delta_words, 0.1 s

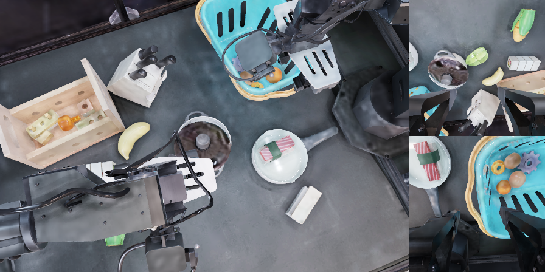R 164 534 271, -2 100 -1, -34 0 94, 49. L -65 517 92, -7 96 26, -98 -2 -19, 63. Camera 704, 1 96 27, 100 -1 0

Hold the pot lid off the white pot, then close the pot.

R left 6 down 5 away 62 tipnear 7 cw 1 tipleft 3 open 5 L right 36 down 25 away 47 tipnear 13 cw 2 tipright 6 open 1
